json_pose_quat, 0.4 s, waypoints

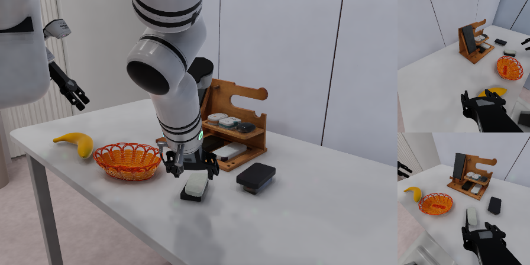R 246 -234 81, 52 36 -77, 58 -82 1, 58. L 293 252 119, 44 -37 -82, -65 -76 0, 61. Camera -152 -612 371, 69 63 -35, 67 -74 0
{"right": {"position": [0.246, -0.234, 0.081], "rotation": [0.100, -0.896, -0.285, -0.324], "gripper": 0.058}, "left": {"position": [0.293, 0.252, 0.119], "rotation": [0.103, 0.894, -0.332, 0.282], "gripper": 0.061}}

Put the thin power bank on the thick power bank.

{"right": {"position": [0.280, -0.207, 0.035], "rotation": [0.106, -0.894, -0.291, -0.324], "gripper": 0.059}, "left": {"position": [0.292, 0.252, 0.119], "gripper": 0.062}}
